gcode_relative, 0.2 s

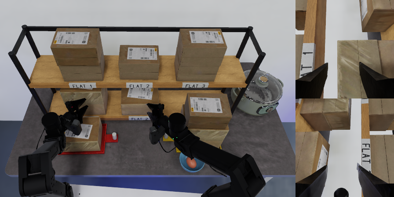R 343 -34 241, 76 64 -15, 15 6 99, 50. L 383 261 215, 84 -54 -3, -2 1 -100, 50. Camera -246 -16 1084, 61 -1 -79, 2 -100 2

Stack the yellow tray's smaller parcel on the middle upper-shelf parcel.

T1 G91 G1 X-15.2 Y-23.0 Z5.9 A0.3 B-0.2 C0.8 S49.7
T2 G91 G1 X-3.3 Y-24.6 Z1.3 A-0.1 B-0.3 C-1.3 S54.1
